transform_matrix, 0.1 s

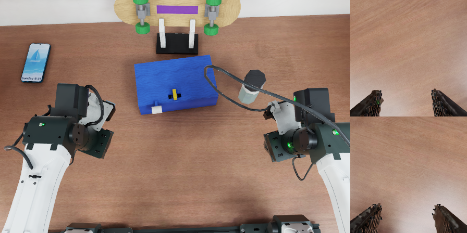R 223 -237 173, 25 7 -97, 26 -96 0, 47. L 250 219 172, 23 -8 -97, -39 -92 -2, 47. Camera 23 20 891, 37 0 -93, -3 -100 -1
right matrix: 0.931 0.264 0.252 0.223 0.255 -0.964 0.070 -0.237 0.261 -0.001 -0.965 0.173; gripper: 0.047
left matrix: 0.892 -0.389 0.231 0.250 -0.382 -0.921 -0.077 0.219 0.243 -0.020 -0.970 0.172; gripper: 0.047

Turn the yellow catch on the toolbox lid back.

left matrix: 0.919 -0.314 0.239 0.231 -0.305 -0.949 -0.075 0.230 0.251 -0.004 -0.968 0.170; gripper: 0.046
